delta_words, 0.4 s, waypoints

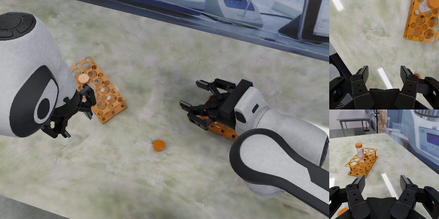R 73 683 317, -72 40 57, 61 -1 79, 64. L -211 658 229, 2 99 -10, 68 6 73, 58. Camera 872, 0 93 37, 100 0 0

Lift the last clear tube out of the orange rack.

R right 120 down 3 near 41 tipnear 2 cw 9 close 1 L right 118 down 58 away 3 tipnear 4 cw 22 tipright 5 close 1
